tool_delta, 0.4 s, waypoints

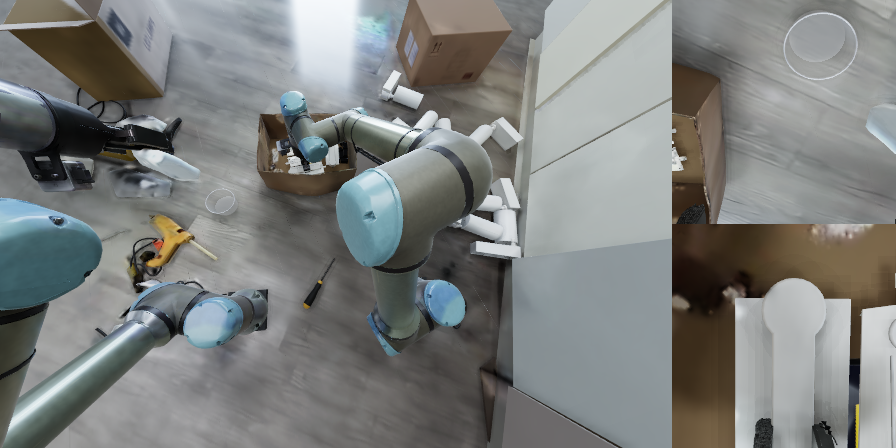R -102 726 478, 0 100 0, -24 0 97, 20. L -382 348 268, -5 89 46, -100 -1 -9, 88. Camera 771, 4 96 29, 100 -4 0

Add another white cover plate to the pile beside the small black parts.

R500500472500500497480 L500500500500500500501
